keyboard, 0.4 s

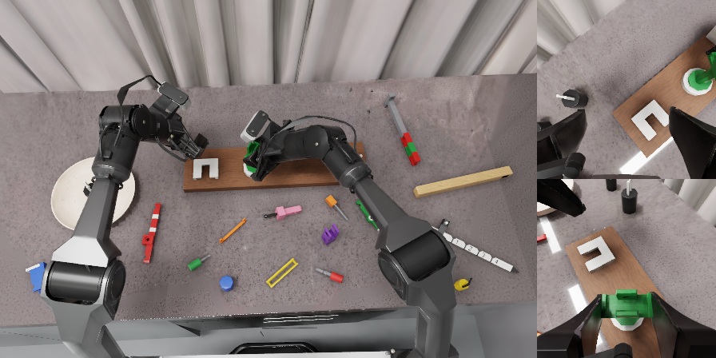R -36 750 449, -63 71 32, 46 0 89, 48. L -186 709 467, 23 86 46, 80 11 -59, 90. Camera 852, 0 89 45, 100 0 0

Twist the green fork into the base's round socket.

R> d1 f6 s1 x44
